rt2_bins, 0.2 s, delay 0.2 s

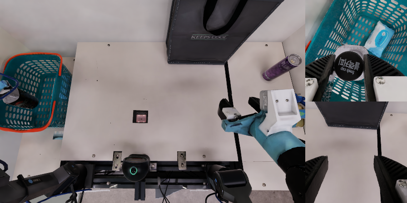R 230 -268 434, 72 5 -69, 7 -100 0, 67. L 307 558 296, 39 20 -90, 47 -88 1, 38. Camera 112 -27 863, 27 1 -96, 0 -100 -1

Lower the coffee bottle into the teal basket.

0 128 128 128 128 128 128 70 126 131 104 128 127 130 255
